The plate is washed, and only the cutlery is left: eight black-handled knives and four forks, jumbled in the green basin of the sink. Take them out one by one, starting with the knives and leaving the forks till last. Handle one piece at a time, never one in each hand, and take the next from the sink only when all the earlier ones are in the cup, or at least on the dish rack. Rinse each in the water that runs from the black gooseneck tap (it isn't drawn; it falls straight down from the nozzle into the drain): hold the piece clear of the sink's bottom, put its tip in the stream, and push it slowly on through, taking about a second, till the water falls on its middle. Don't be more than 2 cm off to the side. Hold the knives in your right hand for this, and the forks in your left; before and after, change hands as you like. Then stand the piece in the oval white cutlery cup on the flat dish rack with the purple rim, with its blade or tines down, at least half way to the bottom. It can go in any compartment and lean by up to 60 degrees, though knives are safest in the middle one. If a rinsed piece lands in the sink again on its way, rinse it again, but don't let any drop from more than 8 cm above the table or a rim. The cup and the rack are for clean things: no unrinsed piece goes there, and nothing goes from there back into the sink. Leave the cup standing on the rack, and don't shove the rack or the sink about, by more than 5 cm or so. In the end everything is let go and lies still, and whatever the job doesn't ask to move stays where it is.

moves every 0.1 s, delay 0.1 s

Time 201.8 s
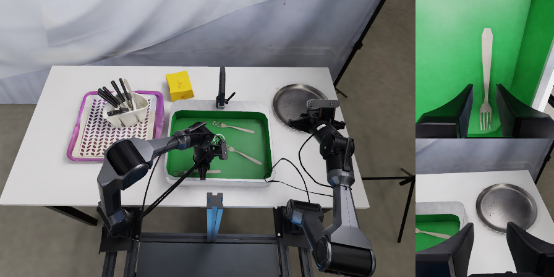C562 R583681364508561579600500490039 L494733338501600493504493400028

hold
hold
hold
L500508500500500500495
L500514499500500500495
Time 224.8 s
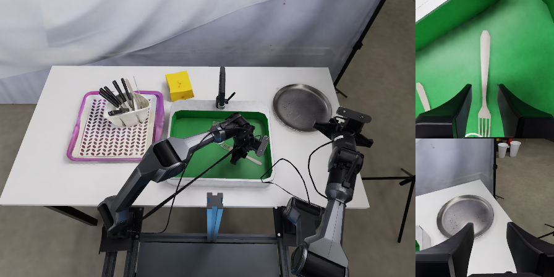C562 R605676354540551576589500454039 L536734354523597503450514415031

L506515501
L506511502
L505509502
L505508502
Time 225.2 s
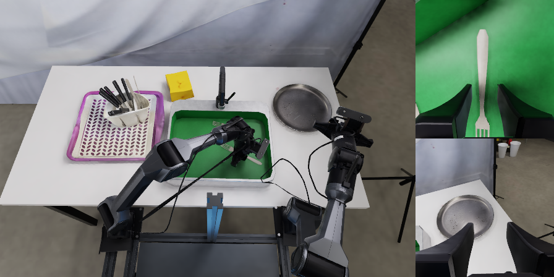C562 R605676354540551576589500454039 L536740354522597502450513414031

L506508502
L505508501
L505506501
L504502502
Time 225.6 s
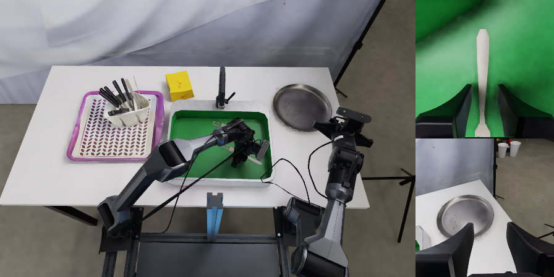C562 R605676354540551576589500454039 L537742354522597502450513415031

L504500502
L503501502
L503501502
L503500502
L502501501
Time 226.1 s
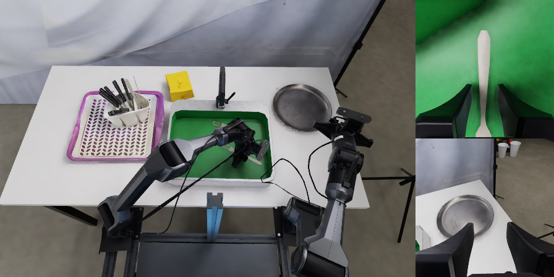C562 R605676354540551576589500454039 L537742354523597502450514415031

hold
hold
hold
hold
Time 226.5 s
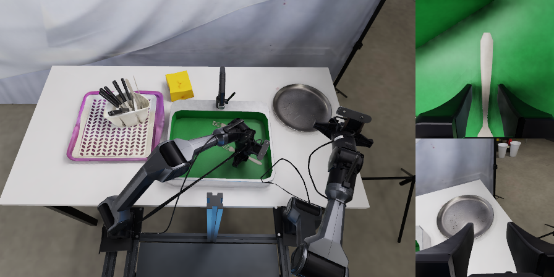C562 R605676354540551576589500454039 L538742354524597503450515415031

hold
L499501500499500501469
L499501500499500501469
L499500500500500500484
L499500500500500500492
